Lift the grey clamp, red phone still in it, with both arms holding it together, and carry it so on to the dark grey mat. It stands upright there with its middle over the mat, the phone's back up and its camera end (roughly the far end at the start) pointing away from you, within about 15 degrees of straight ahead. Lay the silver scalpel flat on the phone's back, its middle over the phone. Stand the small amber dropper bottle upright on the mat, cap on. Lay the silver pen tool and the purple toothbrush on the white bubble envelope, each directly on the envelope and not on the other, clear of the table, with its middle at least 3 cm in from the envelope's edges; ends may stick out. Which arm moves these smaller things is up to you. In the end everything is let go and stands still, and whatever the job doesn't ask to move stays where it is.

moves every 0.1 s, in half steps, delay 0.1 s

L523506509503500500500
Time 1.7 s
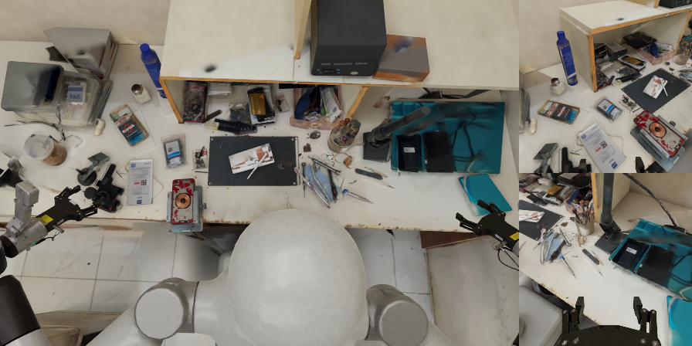C572 R646728300463560571589500546070e622699191 L383727311546558567583500444069e395693200

L545514517507502499500
L576522526510504496500
L594528533513504496500
L614532539516506493500
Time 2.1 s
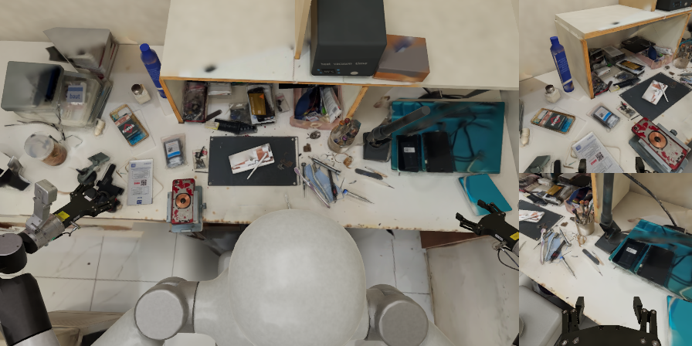C572 R646728300463560571589500546070e622699191 L394731316546554570583502444069e397696199

L623534542517506492500e514544497
L627536544517506495500e510544504
L625534545517506495500
L628534542517506495500
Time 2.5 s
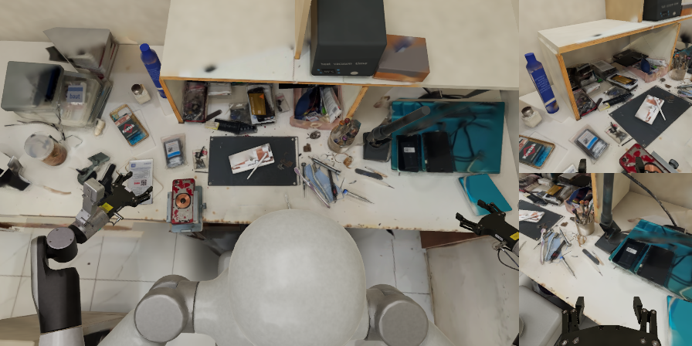C572 R646728300463560571589500546070e622699191 L414737324550545574581506442069e399702198

L630534544517506495500
L631534539516510496500
L633534535513514499500
L634534525508518506500
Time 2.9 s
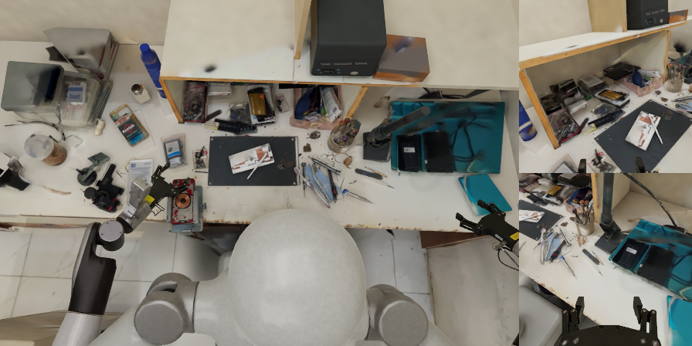C572 R646728300463560571589500546070e622699191 L443746335554534577579512440069e396708207

L637534517506522511500
L637532506500528520500
L636532498497534528500
L634526494497538531500
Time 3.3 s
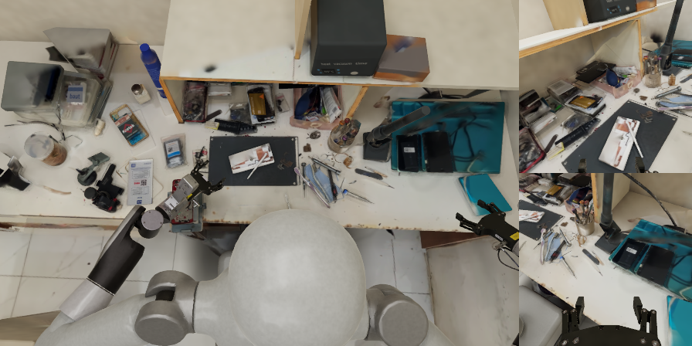C572 R646728300463560571589500546070e622699191 L470755337562540568566520428069e390712226

L632522491495538532500
L636516493495540532500
L640512494495542532500
L636512498498550533494
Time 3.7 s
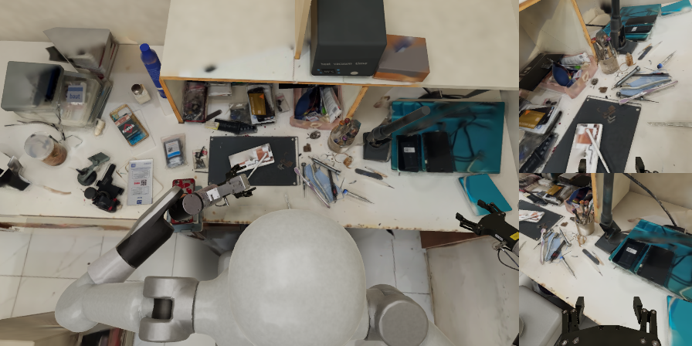C572 R646728300463560571589500546070e622699191 L497763333565561546536529411069e396723251

L634512497500558531494
L617512503501560530489
L607510504503562525492
L593510507503566523486
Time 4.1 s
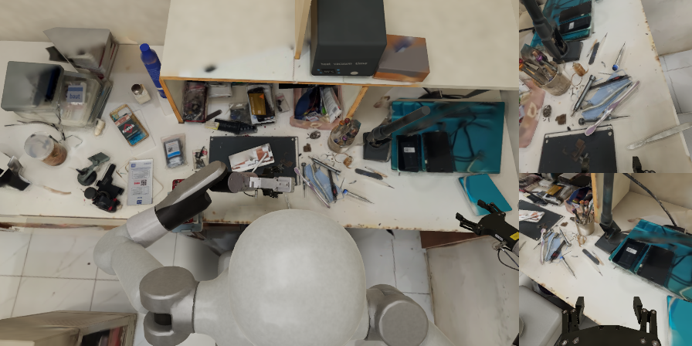C572 R646728300463560571589500546070e622699191 L522768331562576517489529405060e413727281

L585510506503566523489
L579512509504564521485
L581514505503566520489
L572530502503556517488e621442561
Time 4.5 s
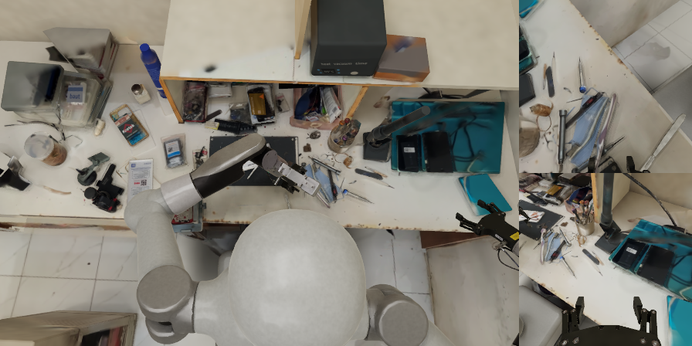C572 R646728300463560571589500546070e622699191 L536771331553585492447526419045e432720300

L565546501503544514493e614448539
L534548503503524511500
L518538496501506504500
L506522497
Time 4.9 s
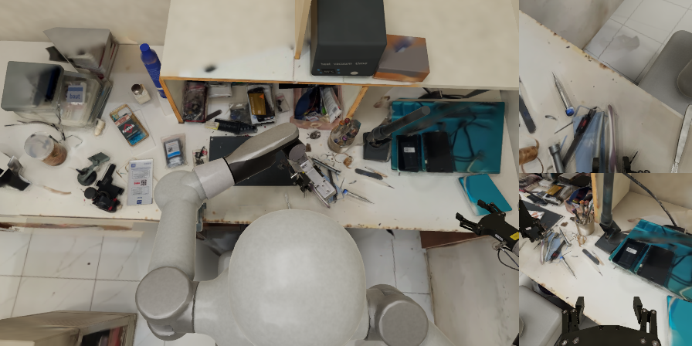C572 R646728300463560571589500546070e622699191 L549779331539589478422520441034e454712308

L501510496e503492503
Le501488504
hold
hold
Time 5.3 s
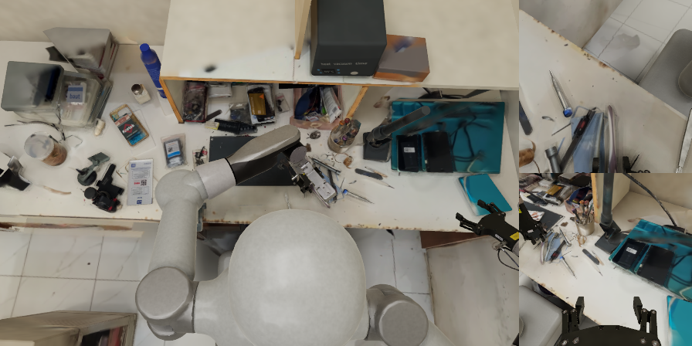C572 R646728300463560571589500546070e622699191 L549782330539590478422520441034e455711308

hold
L503518497
L507536493
L509542489
L509538489e514500500
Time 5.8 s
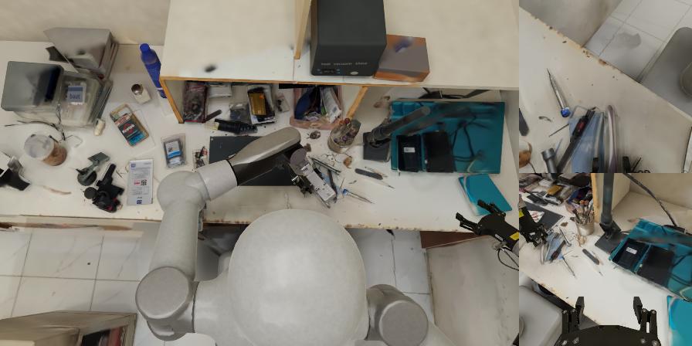C572 R646728300463560571589500546070e622699191 L550785330539589479422520441034e456712308

L504522493499500501467e508492503
L497506500500500503467
L500500500500500500480
L499500499500500500486
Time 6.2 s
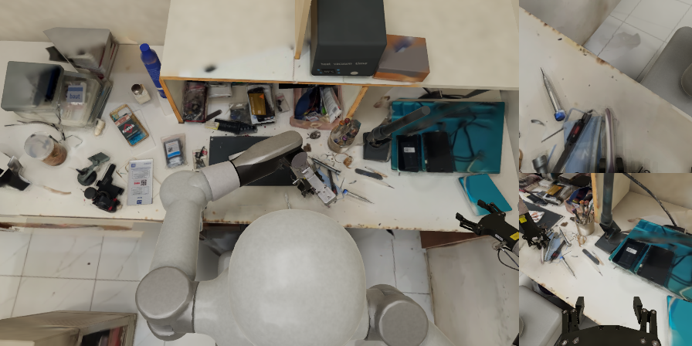C572 R646728300463560571589500546070e622699191 L551789329539590478422519441016e457712308

L499500499500500500486
L500500500500500500486
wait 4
L500476500
L499454499
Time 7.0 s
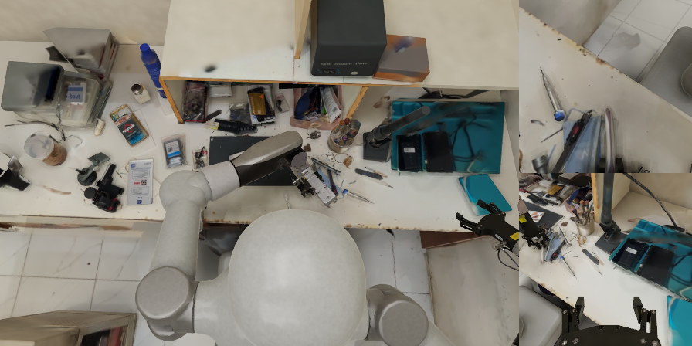C572 R646728300463560571589500546070e622699191 L551789329539590478422519441016e456712308

L473428504500492497490
L448416507499484499490
L407434513499472499490e381464499
L381456513499464496490e359474479
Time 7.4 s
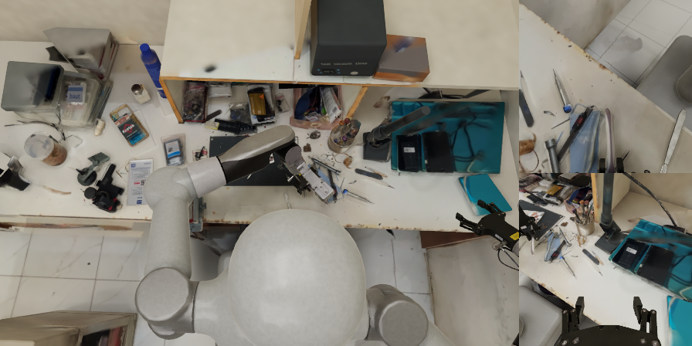C572 R646728300463560571589500546070e622698191 L544775329541589480427519434016e445707308

Re500488497 L361472516499460499490
Re500488497 L366472511497458497490
L367472510496460496490
L364472510496460496490
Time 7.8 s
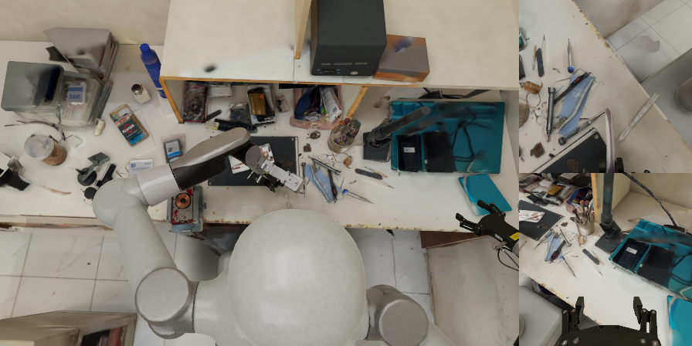C572 R646728299463560571589500546070e622697191 L518768331548588491450519416016e417703300

R484512513 L364474510497456497490
R467524524500504500500 L364476510497454497490
R439542538499506501500 L364480507496448499490
R423554547500508500500 L363484506496442501490
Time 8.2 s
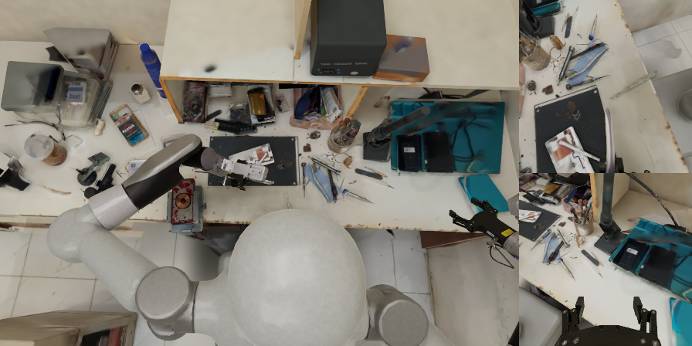C572 R642732303465561572590499544070e621699190 L491762334551586505480518404016e396699281

R409562556500508503495 L366492503496436501490e442476386
R402566560500508503495 L370498502497432503490e453472389
R399568560500508503493 L380506495497432503490
R396568560500508503495 L387508493496432504490
